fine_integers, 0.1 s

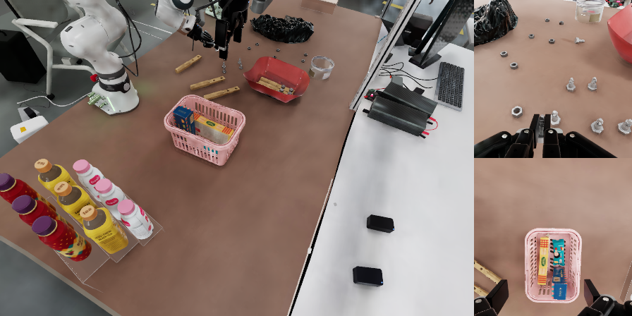R 557 -542 461, -1 0 -100, 6 -100 0, 91. L 192 33 77, 69 46 -57, 55 -84 -1, 10. Camera 847 -1137 852, -22 55 -80, 89 45 6
55690,-54154,46092,31395,976,-234,9058,19200,3292,7652,-24532,-7233,-12870,1020

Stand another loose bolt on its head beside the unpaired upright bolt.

55690,-54148,46094,31396,976,-232,9067,20016,2882,5980,-24054,-7528,-13327,0
